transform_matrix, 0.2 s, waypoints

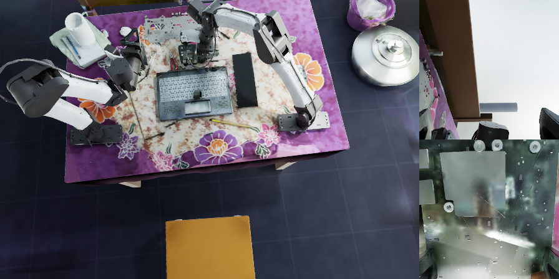R 351 -17 14, 0 28 -96, 100 0 0, 84. L 294 204 192, 98 -17 -1, 1 -1 100, 84. Camera -312 -16 987, 26 -2 -96, -7 -100 0
right matrix: -0.002 1.000 -0.003 0.351 0.961 0.003 0.277 -0.017 0.277 -0.003 -0.961 0.014; gripper: 0.084
left matrix: 0.174 0.012 0.985 0.294 0.985 -0.014 -0.173 0.204 0.011 1.000 -0.014 0.192; gripper: 0.084

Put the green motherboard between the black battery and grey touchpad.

right matrix: -0.004 1.000 0.001 0.352 0.960 0.003 0.281 -0.017 0.281 0.002 -0.960 0.027; gripper: 0.074
left matrix: 0.173 0.012 0.985 0.294 0.985 -0.011 -0.173 0.204 0.009 1.000 -0.014 0.192
